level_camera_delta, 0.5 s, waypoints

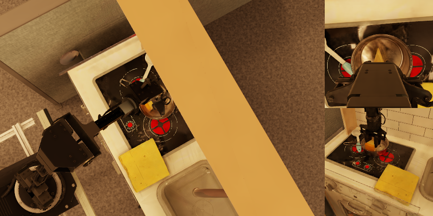R -16 1264 200, -1 100 0, 42 1 -91, 27. Camera 1296, 0 99 14, 100 0 0

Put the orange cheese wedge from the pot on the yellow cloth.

R500465495500499500498
